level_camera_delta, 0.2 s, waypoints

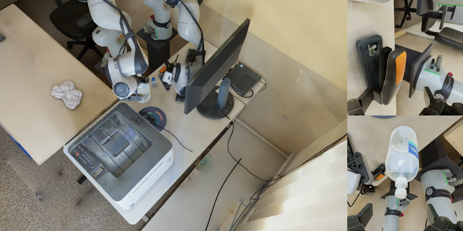R -196 1162 831, 3 72 69, -100 0 4, 88. L -28 1382 1079, -29 45 85, -41 -86 31, 81. Camera 1449, 0 89 46, 100 0 0

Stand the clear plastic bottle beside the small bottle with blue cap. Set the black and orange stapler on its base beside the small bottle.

R500500501500500500501 L499503482500500501501
